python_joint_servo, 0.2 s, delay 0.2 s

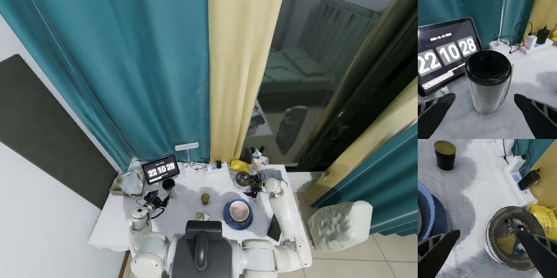R joints -81 -40 88 -100 -6 12 75, 437 -256 141, 35 54 -77, 94 -17 30, 82. L joints 117 -80 -123 -135 7 50 -50, 358 301 165, 79 -21 -58, -28 -96 -3, 82. Camera -79 -28 1219, 66 3 -75, 3 -100 -1
right.servo_j([-1.411, -0.704, 1.538, -1.738, -0.109, 0.209, 1.301])
right.gripper.move(0.082)
left.servo_j([2.038, -1.389, -2.148, -2.355, 0.115, 0.864, -0.876])
left.gripper.move(0.082)

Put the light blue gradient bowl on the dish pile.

right.servo_j([-1.381, -0.690, 1.507, -1.724, -0.118, 0.202, 1.310])
